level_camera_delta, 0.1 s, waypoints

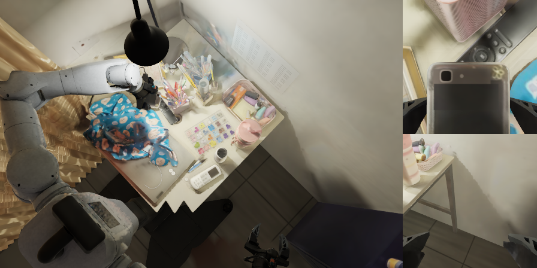R 244 1002 -165, 34 57 74, 92 -4 -40, 79. L -223 1130 377, 21 98 -3, -15 0 -99, 75. Camera 1172, 0 98 19, 100 0 0

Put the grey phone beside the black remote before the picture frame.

L500511501500500501487
